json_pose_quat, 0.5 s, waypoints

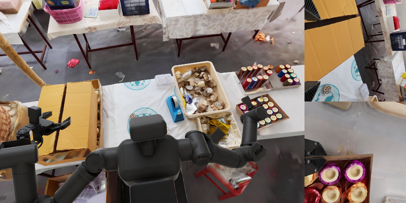R 307 -745 35, 29 -15 -95, 25 -94 22, 4. L 270 439 424, 75 -29 -59, -38 -93 -2, 108. Camera -193 -15 1288, 49 -3 -87, -10 -99 -2
{"right": {"position": [0.307, -0.745, 0.035], "rotation": [0.095, 0.976, 0.142, 0.134], "gripper": 0.004}, "left": {"position": [0.270, 0.439, 0.424], "rotation": [0.079, 0.875, -0.176, 0.444], "gripper": 0.108}}

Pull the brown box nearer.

{"right": {"position": [0.287, -0.752, 0.037], "rotation": [0.099, 0.977, 0.138, 0.133], "gripper": 0.000}}
